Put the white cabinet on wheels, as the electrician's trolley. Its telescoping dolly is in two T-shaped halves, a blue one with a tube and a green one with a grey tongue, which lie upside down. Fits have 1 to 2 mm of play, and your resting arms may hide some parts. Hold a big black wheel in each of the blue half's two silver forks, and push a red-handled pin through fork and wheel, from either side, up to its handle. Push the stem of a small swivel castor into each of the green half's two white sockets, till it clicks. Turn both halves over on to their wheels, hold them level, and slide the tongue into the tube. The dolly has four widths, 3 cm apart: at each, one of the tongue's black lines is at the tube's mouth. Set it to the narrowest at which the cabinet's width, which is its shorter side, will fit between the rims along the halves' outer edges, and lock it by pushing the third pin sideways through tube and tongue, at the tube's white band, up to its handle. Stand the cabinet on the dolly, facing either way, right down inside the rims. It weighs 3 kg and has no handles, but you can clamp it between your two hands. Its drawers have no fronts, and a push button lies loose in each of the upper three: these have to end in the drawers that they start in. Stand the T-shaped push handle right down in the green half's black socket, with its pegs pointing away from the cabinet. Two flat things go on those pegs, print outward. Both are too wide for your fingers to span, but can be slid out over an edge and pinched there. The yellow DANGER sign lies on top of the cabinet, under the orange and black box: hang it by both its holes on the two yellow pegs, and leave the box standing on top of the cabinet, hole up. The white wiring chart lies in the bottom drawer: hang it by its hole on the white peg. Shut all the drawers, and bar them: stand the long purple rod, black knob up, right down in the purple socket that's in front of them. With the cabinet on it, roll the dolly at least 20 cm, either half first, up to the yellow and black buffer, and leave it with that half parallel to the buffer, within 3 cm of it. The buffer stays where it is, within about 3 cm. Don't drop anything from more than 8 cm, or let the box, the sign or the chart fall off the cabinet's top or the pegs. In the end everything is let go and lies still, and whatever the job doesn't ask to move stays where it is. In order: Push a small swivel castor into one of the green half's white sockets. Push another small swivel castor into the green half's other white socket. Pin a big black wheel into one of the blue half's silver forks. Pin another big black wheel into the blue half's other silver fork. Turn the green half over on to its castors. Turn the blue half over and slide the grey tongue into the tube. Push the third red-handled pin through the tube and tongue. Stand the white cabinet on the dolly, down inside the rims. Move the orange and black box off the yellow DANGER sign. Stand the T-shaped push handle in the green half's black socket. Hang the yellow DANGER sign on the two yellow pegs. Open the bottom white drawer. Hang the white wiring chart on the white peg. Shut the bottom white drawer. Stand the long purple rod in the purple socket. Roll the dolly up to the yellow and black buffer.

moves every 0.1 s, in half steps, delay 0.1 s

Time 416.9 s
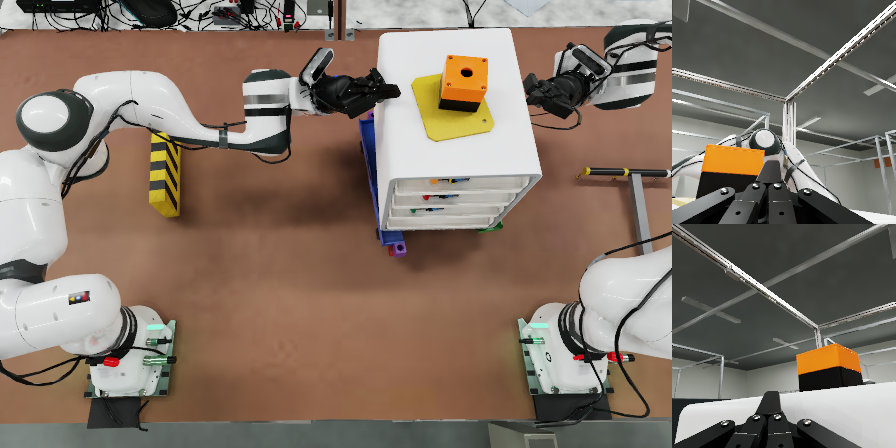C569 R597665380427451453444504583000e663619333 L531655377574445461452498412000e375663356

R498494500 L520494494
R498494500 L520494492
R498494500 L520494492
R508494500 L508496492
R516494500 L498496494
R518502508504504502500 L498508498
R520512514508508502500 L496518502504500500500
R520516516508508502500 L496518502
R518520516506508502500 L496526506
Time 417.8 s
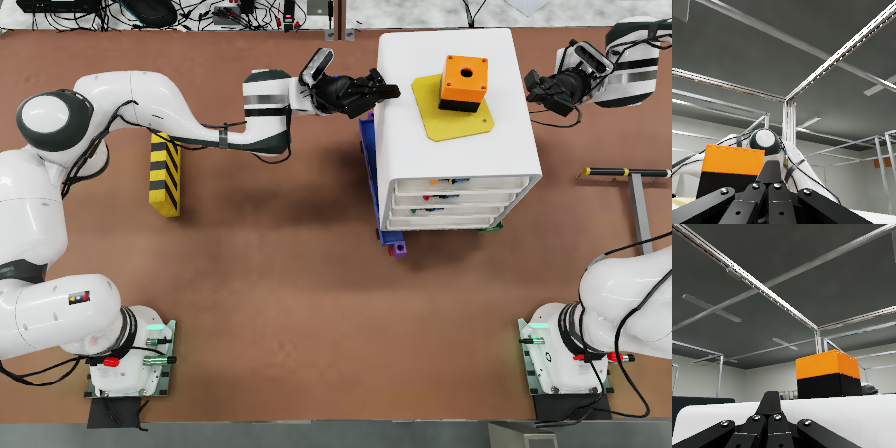C569 R598663381427452452445501584000e663619333 L531656377573445460452498413000e375663356

R514520514504508502500 L500528506506500500500
R510522514502508500500 L502530506506502500500e518500500
R508524514502506500500 L506532506506502500500e522500500
R510522512 L510534506506502500500
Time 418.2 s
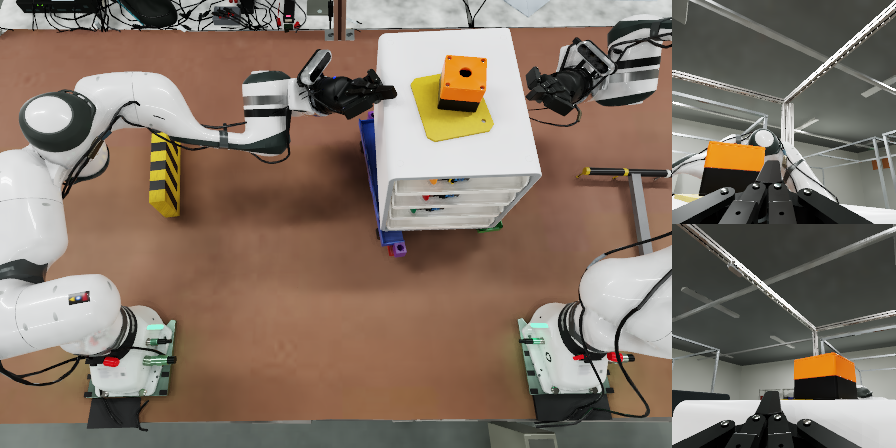C569 R598664382426452453448497585000e663619333 L530657378572444460451499413000e375664356

R510522510 L516534508506500502500
R512520510 L516528508506500502500
R512520510 L516522506506498504500
R512520510 L516522506506498504500
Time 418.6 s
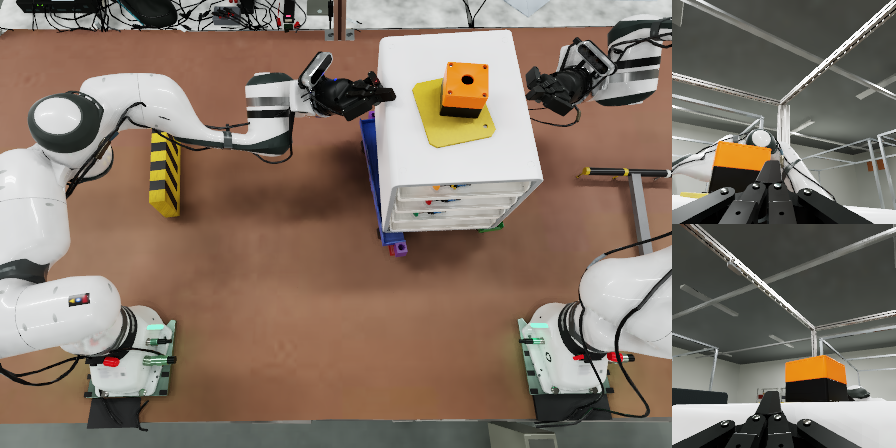C569 R598664382425453453448497585000e663619333 L530659378570443458449501414000e377665356

R512520510 L516522506506498506500
R510520508 L516522506506498506500
R510518506 L514522506506498506500
R508514504 L514522506506498506500
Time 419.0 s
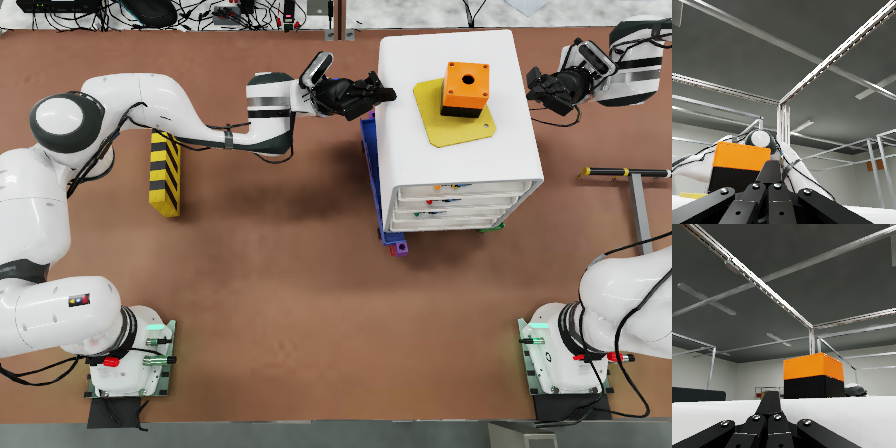C569 R598665383424453454449497586000e663619333 L530659378570443458449501414000e378665356

R506510502 L512522506506498506500
R504506500 L512522506506498506500
R502502496 L512522506506498506500
R502498494 L512522506506498506500
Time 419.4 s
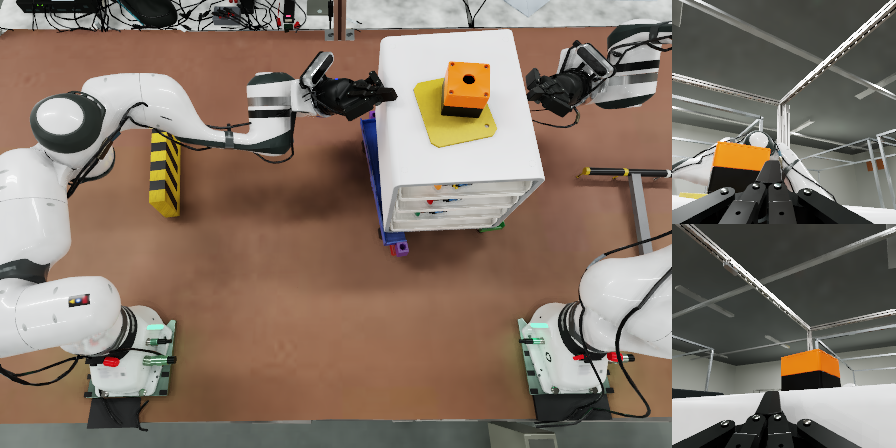C569 R599667384425452455450498586000e664621334 L530660378570443458449501414000e378665356

R500496492 L512522506506498506500
R500496492 L510522506506498506500
R500494492 L510522506506498506500
R500494494 L510522504506498506500
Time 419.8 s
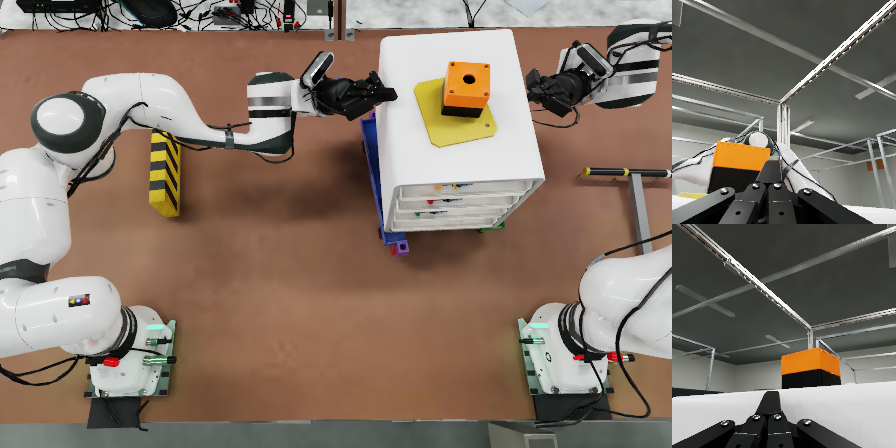C569 R599667384425453454449498586000e664621334 L530660378570443458449501414000e378665356

R500494496 L510522504506498506500
R500494496 L510520502504498504500
R500494496 L510516500504498504500
R500496496 L510516498504498504500
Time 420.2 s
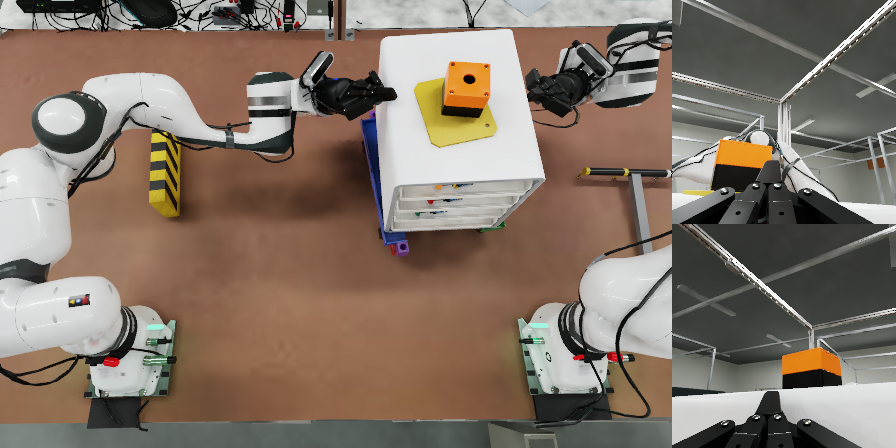C569 R599667384425453454449497586000e664621334 L530660379571443458449501414000e379665356

R500496496 L510516498504498504500
R500498498 L510516498504498504500
L510516498504498504500
L510516498504498504500
R504502498 L502502498504498504500
R508506498 L492488498504498504500
R512510498 L476486498504498504500
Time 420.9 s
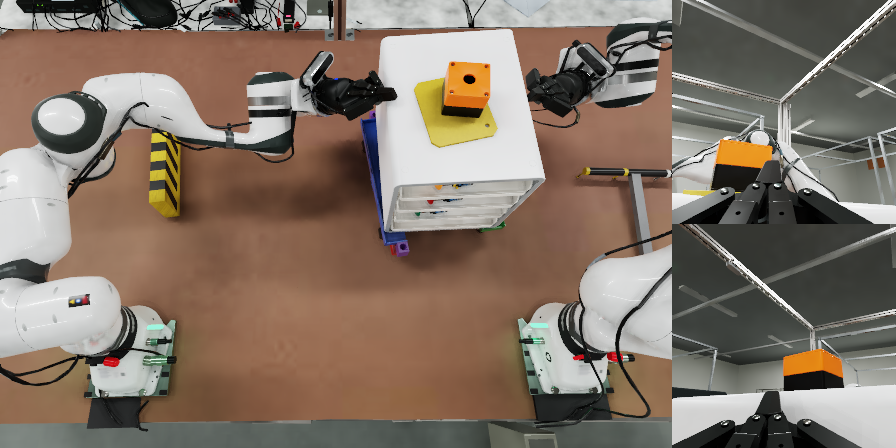C569 R599667383425452454449497586000e664621334 L530660379571443458449501414000e378665356

R514512500 L458484498504498504500
R512510500 L442490493
R508510502 L432498483
R504508502 L442498475504502504500
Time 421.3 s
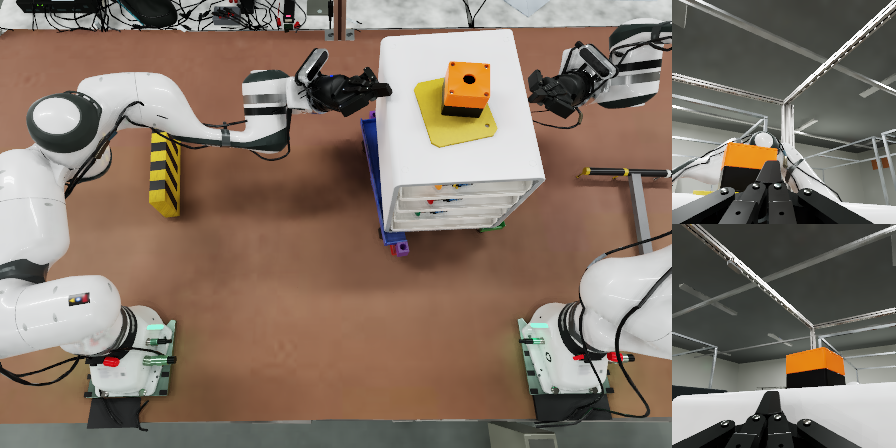C569 R600667383425453453449497586000e665621334 L527660382572443460451501413000e376665356

R504508502 L454508470506504504500
R502508502 L468516466508504504500
R502508502 L478520466508504502500
R502508502 L482514468508504502500
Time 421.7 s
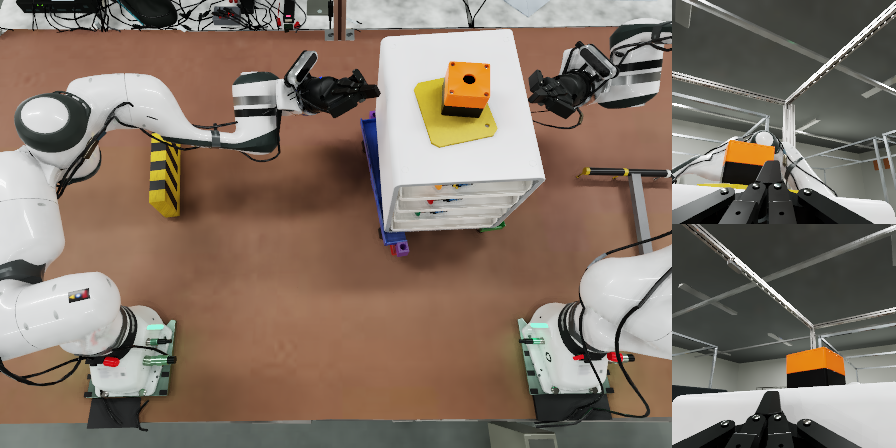C569 R601667383425453453449497586000e665621334 L523663382573444460452499412000e371665356

R502508502 L482510470506504500500
R502506502 L482508472506504500500
R500506502 L482508472506504498500
R500504502 L482510472506504498500
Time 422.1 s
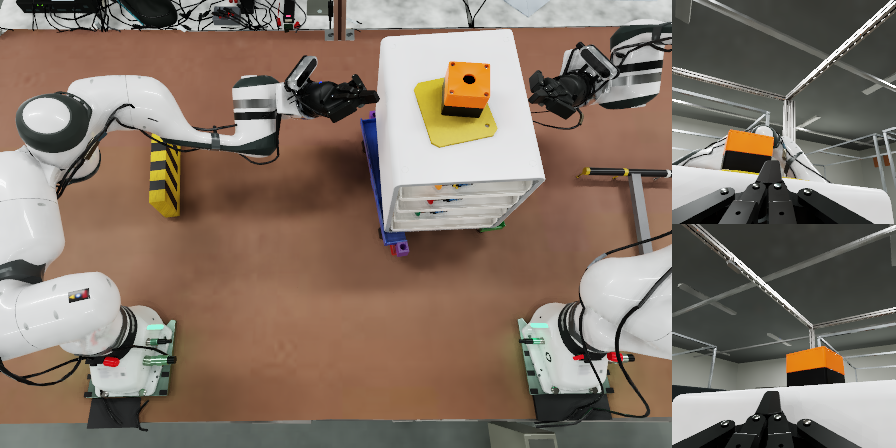C569 R601668383425453454449497586000e665621334 L522666382573445460452499412000e371665356

L482510472506504498500e492488498
L484508474506504498500e494486498
L486500474506504498500
L488494478506504498500
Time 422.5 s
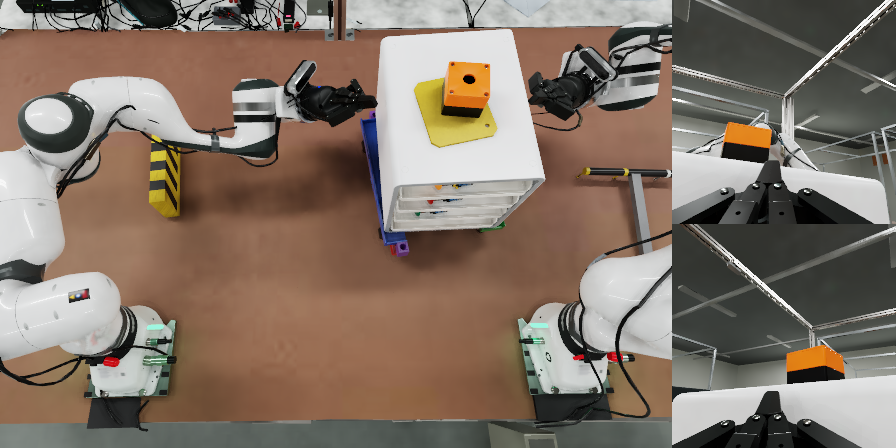C569 R601668383425452454449498586000e665622335 L522669381573445460451499413000e371666356

R500498504 L488488480504504498500
R500498504 L490488480504504498500
R500498504 L490488480504504498500
L490488482504504498500
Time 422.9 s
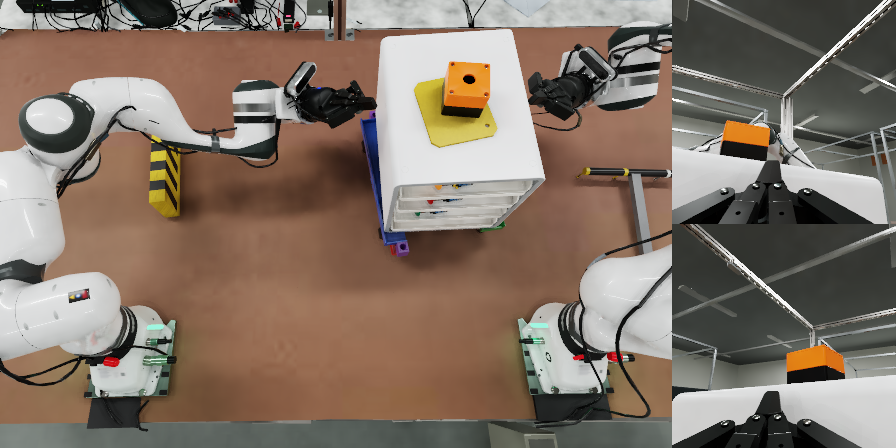C569 R601668383425452454449497586000e665622335 L521670380573445459451500413000e371666356

L490490484
L492494486
L494498488
L496500492
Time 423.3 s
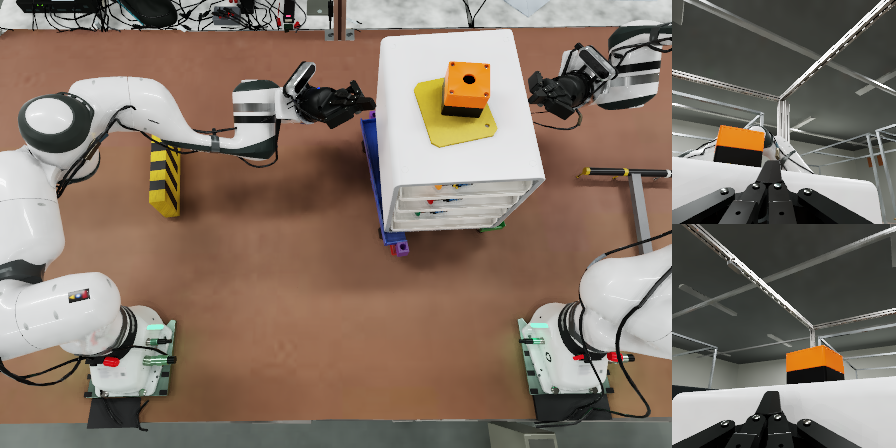C569 R601668383425453454449497586000e665622335 L521668379572444458450501413000e371665356

L494500496
L494500500
L494500502
L496498502
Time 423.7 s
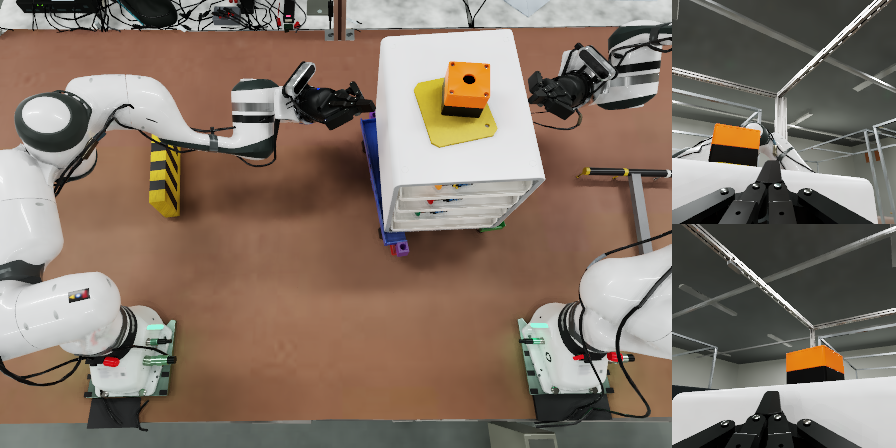C569 R601668383425453454449497586000e665622335 L521668378572446457449502414000e371664355

hold
hold
L502498502
L504498502
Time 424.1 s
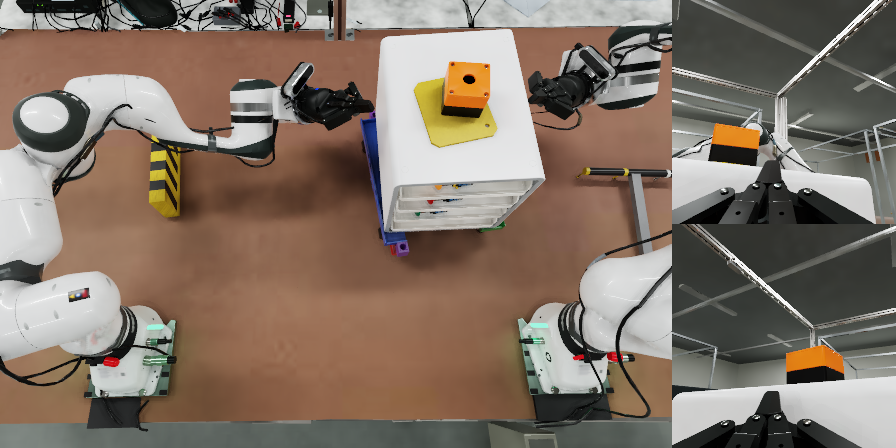C569 R601668383425453454449497586000e665622335 L520669378572446457449502414000e370664355

L504498502
R512500492496498498500 L516514506498498498500
R524502484492498498500 L528530510496498496500
R514506484494498496500 L534530510
R498508486494498494500 L540524512494498498500
R484510486496496494500 L538514516494498498500e542518502
R478508486498496494500 L536508518496496498500e538512502
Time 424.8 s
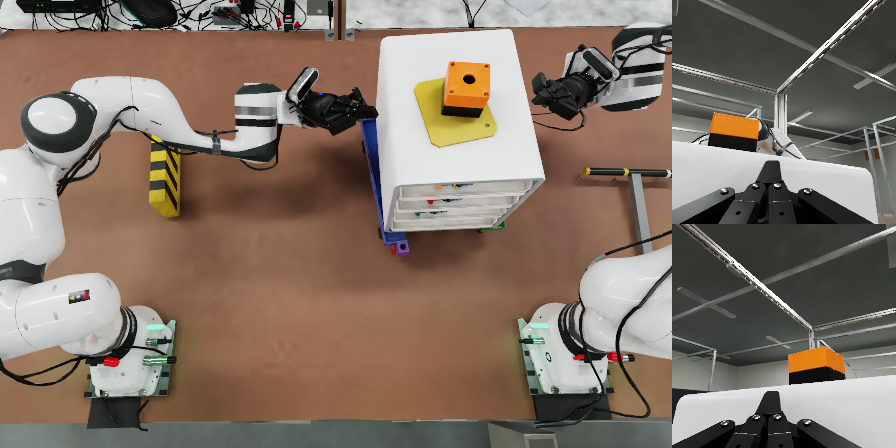C569 R603669383425452455449499586000e665622335 L523672376572447456449501414000e373665356

R472510488498498494500 L534508518496496500500
R468512490500498492500 L534506516
R464514490500500492500 L536506514498496502500
R460514492500500492500 L540508514498494504500
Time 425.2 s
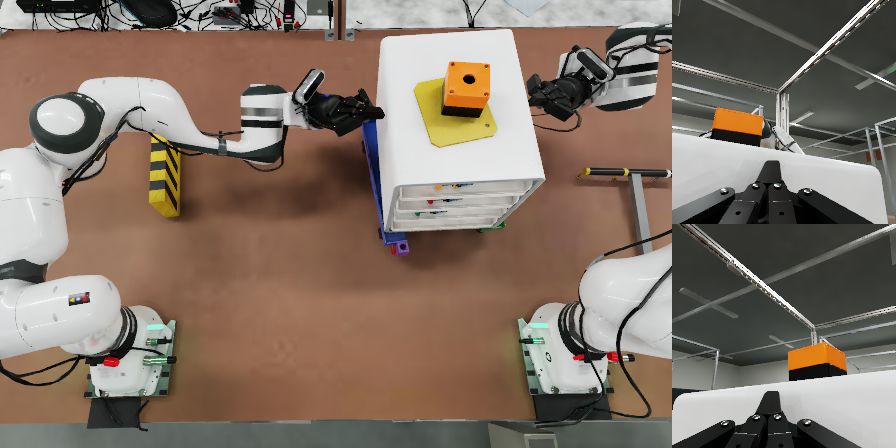C569 R600669382425453453447499585000e664622335 L526673376573446457449501414000e375665356

R458514490500500492500 L546510514498494506500
R452514490502500492500 L554510514498492506500
R442514489502500490500 L562508513498492508500
R432512489502500490500 L570504513498492508500e552494496
R432512489502500490500 L570504513498492508500
R426510487502500490500 L576500511498492508500
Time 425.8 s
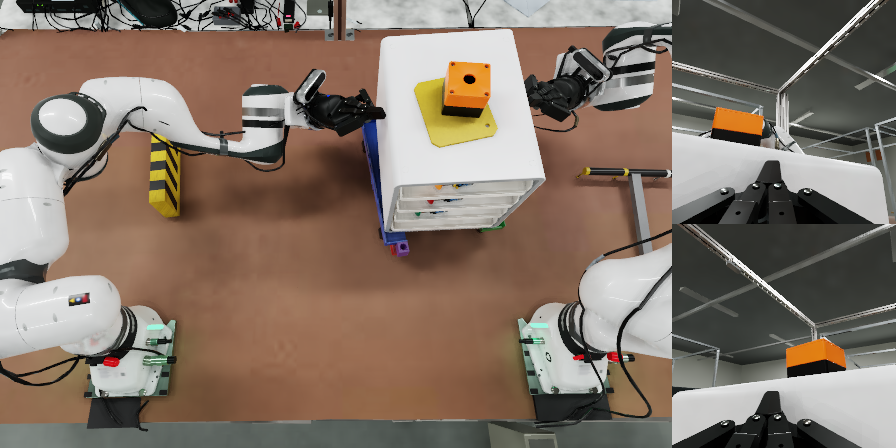C569 R599670382425453453447500585000e663622335 L526673376572446457449501414000e376665356

R420508487502500490500 L582496511498492508500
R418508487502500490500 L582494511500492510500
R414504487502500490500 L586490509500492508500
R410502485502498492500 L590484509500492508500
R408498485502498492500 L590480509498492508500
R408496485502498492500 L592476509498492508500
R408496485502498492500 L592476509498492508500
R408496485502498492500 L592476509498492508500
R408496485502498492500 L592476509498492508500
R408496485502498492500 L592476509498492506500
R408496485502498492500 L592476509498492506500
R408496485502498492500 L592476509498492506500
R408496485502498492500 L592476509498492506500
R408496485502498492500 L592476509498492506500
R404492485502498492500 L594470509498492506500
R400490483502498494500 L598464509498492506500
R398486483502498494500 L598458507498492504500
R396480483502496494500 L600452507496492504500
R398476481502496496500 L598446509496492502500
R398472481 L598440509496492502500
R400468481 L598436509496492500500
R400464481 L596430509496492500500
R404460483502496500500 L600422511494492502500
R408454485500496502500 L604414513492492502500
R412452489 L606408515492492504500
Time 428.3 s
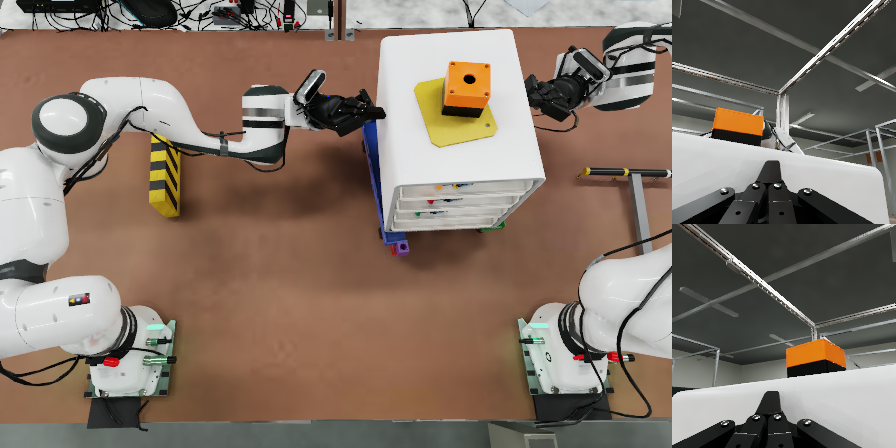C569 R599670382425453453447500585000e664622335 L526672377572446457450500414000e376665356

R410452489 L606408515492492504500
R412448491498494504500 L608406515492494506500
R412444493498494506500 L608404513490492506500
R410444491498492506500 L606408511490492504500
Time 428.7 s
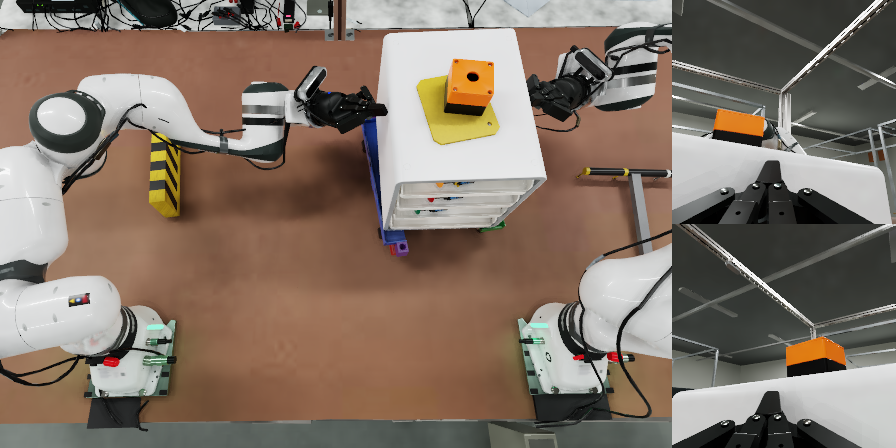C569 R600669382425453454447500585000e664622335 L527671377573447458450500413000e377663355

R410442495498492506500 L606406509490492504500
R404442497498490506500 L600408503490490504500
R400442501498488506500 L594410497490488504500
R394444503500486506500 L588412491490486504500
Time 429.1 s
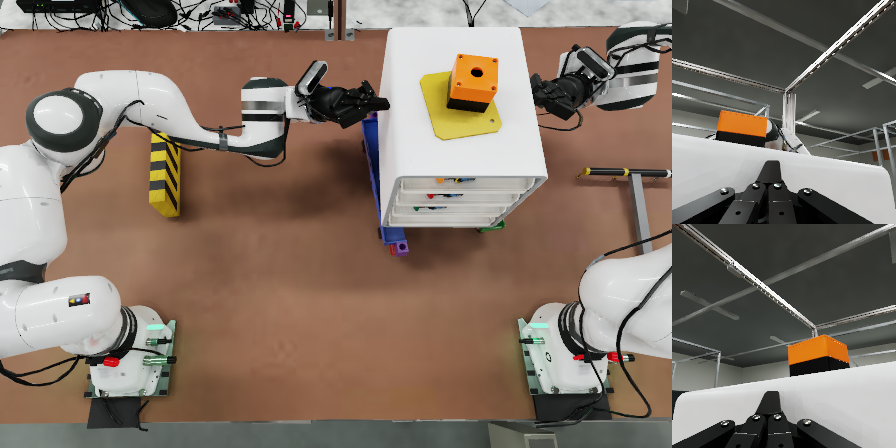C569 R601668382426452453446501584000e664622335 L528668379575447460452498412000e377661355

R388446505500484506500 L582416483490486502500
R382446505502482506500 L574420477492486500500
R378446503502482506500 L570422473494486500500
R376446503502482506500 L570422473494486500500
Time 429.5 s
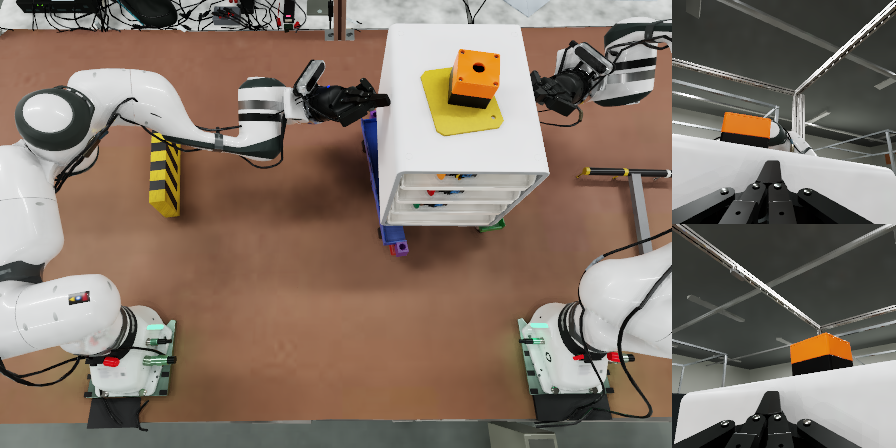C569 R601667383428451450442502582000e664624337 L528666380577447465457496410000e374659355

R378446501502482506500 L570422475494486500500
R384446499502486506500 L576422479496488500500
R388448495502490506500 L580422483496492500500
R392450493502492506500 L584424487496494500500
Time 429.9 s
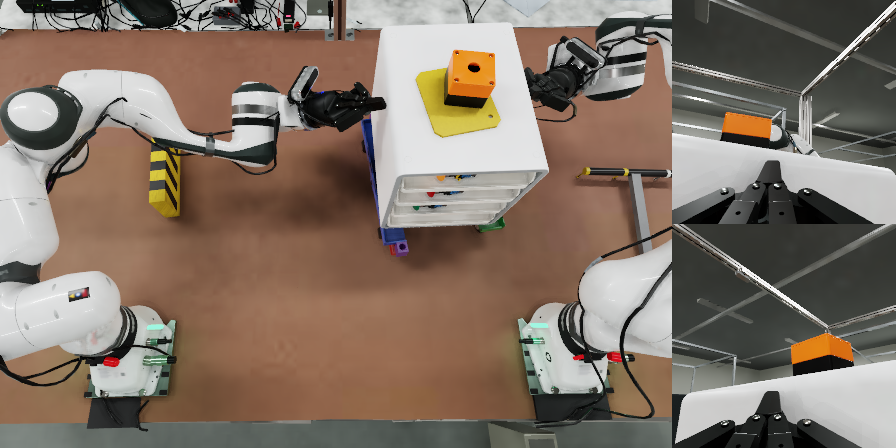C569 R599667385431451447438501579000e663626339 L526666377579447469461496408000e370658354

R394448493502494504500 L586422493496496500500
R394448491502494504500 L586422495496496500500
R394448491502494504500 L584420499496496498500
R394448491502494504500 L584420499496496498500
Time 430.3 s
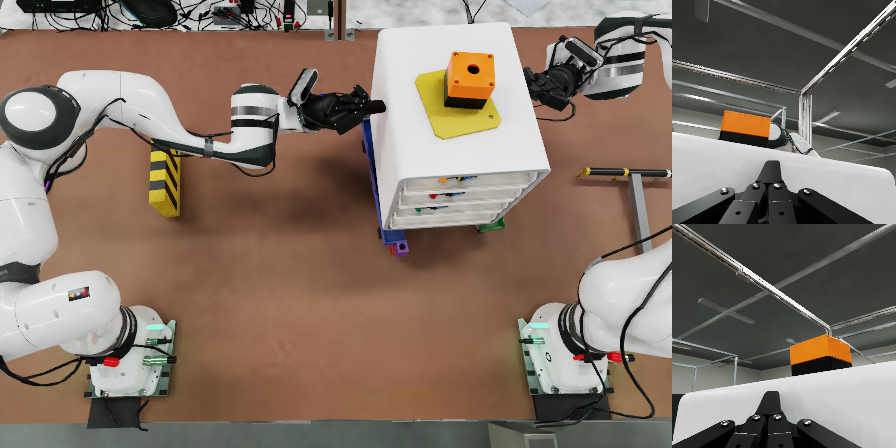C569 R598667385431451446438501578000e663626339 L526666376579447469461495408000e369658354

R394448489502494504500 L584418499496496498500
R500500500500500500500 L500500500500500500500
hold
R500498500 L498492500
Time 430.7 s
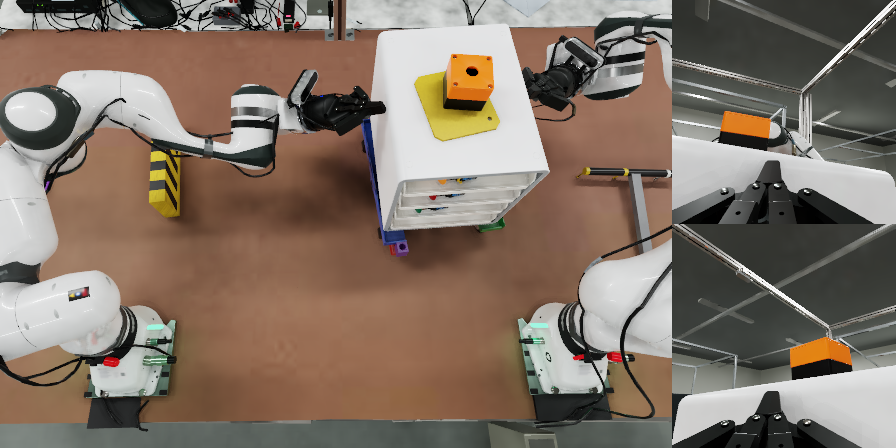C569 R598667385431451447438501579000e663627339 L526668376580448469461495408000e369658354

L502480500
R508498500e504498498 L502484500
R506498500 L502486502
R506498500 L502490502
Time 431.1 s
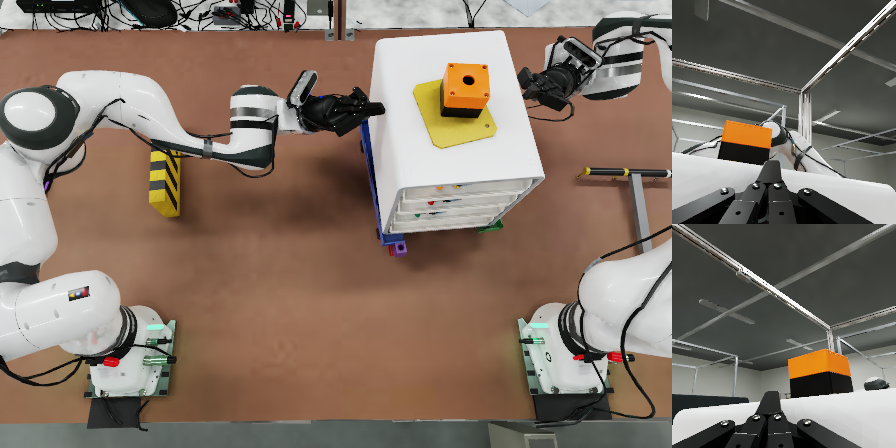C569 R598667385432451446438501578000e662627340 L526667376579448469461495408000e369658354

R504498500 L502492504
R504498500 L500496504
R504498500 L500498504
R504498500 L500500504
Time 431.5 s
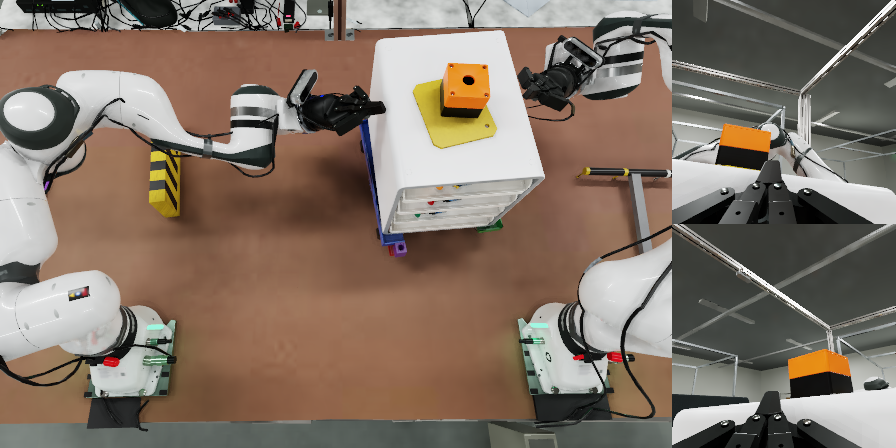C569 R598667385431451446438501578000e662627340 L526666376579447469461496408000e369658354

R504498498 L500500504
L500500504
L500500504
hold
hold
